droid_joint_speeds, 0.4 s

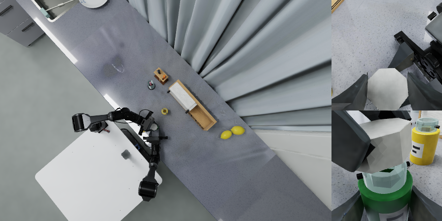R joints 38 101 -32 -14 -52 10, 303 -6 31, 63 74 -23, 76 -65 0, 44. L joints -28 88 -63 -54 38 71, 304 3 100, 29 -72 -63, -93 -37 0, 43. Camera 358 -55 1299, 6 7 -100, 75 -66 0

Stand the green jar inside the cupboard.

[0.00, 0.00, 0.00, 0.00, 0.00, 0.00, 1.00, 0.00, 0.02, -0.01, 0.01, 0.00, -0.03, 1.00]
